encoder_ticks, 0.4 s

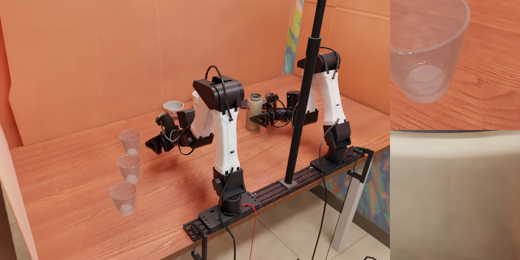R joints -7 119 23 81 -47 -10, 376 -173 72, 75 65 -15, 66 -76 -1, 91. L joints -4 100 27 48 -28 -10, 403 302 88, 83 42 -37, 44 -90 -2, 91. Camera -588 741 782, 73 -45 -52, -53 -85 0
1967,3398,2308,2970,1512,1937,91,2005,3183,2361,2591,1726,1932,91

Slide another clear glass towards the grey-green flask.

1967,3398,2308,2970,1512,1937,91,2028,3218,2400,2586,1696,1909,91
